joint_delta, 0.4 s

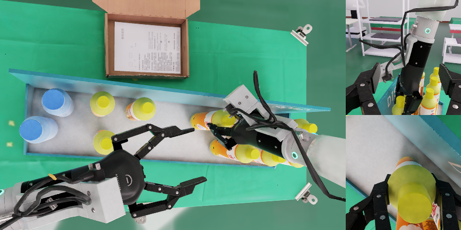R joints 126 -65 -119 82 -88 -47 110, 467 -132 188, 20 16 -97, 60 -80 0, 48. L joints -72 43 45 -53 27 81 17, 412 23 447, 22 -98 0, -98 -22 0, 75. Camera 464 180 889, 2 -26 -96, -3 -96 26

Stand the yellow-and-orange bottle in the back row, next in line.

R505500500505499498504516 L500500500500500500500501
